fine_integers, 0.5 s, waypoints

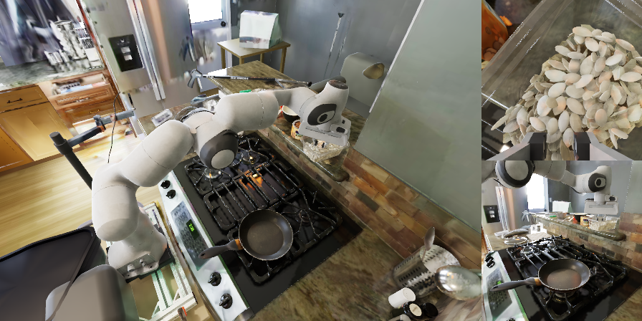R 793 -72 237, 6 2 -100, 50 -86 1, 21. Camera 109 -512 872, 38 60 -71, 85 -53 0
79251,-7206,23734,-30233,-8179,-980,2091

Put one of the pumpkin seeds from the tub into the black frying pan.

79879,-7243,22401,-30107,-8629,-1281,2148
